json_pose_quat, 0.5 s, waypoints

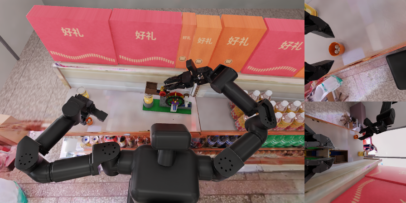R 476 4 247, 2 87 -49, 100 -2 -1, 25. L 302 485 70, 9 25 -96, -94 35 0, 65. Camera -167 46 1088, 53 3 -85, 8 -100 1
{"right": {"position": [0.476, 0.004, 0.247], "rotation": [0.355, -0.618, -0.602, -0.360], "gripper": 0.025}, "left": {"position": [0.302, 0.485, 0.070], "rotation": [0.109, -0.566, 0.813, 0.077], "gripper": 0.065}}

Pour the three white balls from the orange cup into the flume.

{"right": {"position": [0.476, 0.004, 0.237], "rotation": [0.354, -0.619, -0.603, -0.358], "gripper": 0.014}, "left": {"position": [0.301, 0.485, 0.070]}}
